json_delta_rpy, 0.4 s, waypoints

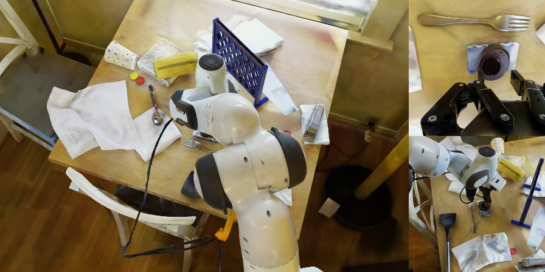R 622 139 89, 2 0 -100, 36 93 1, 42. Camera -84 164 1367, 45 0 -89, 0 -100 0

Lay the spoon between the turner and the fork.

{"arm": {"position": {"x": 65.8, "y": 125.6, "z": 9.6}, "rotation": {"roll": -0.4, "pitch": -4.1, "yaw": 19.5}}}
